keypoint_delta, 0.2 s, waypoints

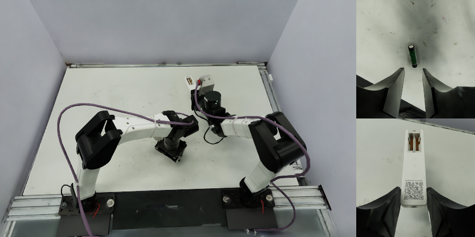R 90 739 609, -29 26 92, 95 -1 30, 36. L 0 833 358, -9 99 6, 55 0 84, 31. Camera 867, 0 83 55, 100 -1 0

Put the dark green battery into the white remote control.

R500500500534500510465501489 L500513501500499495502499504
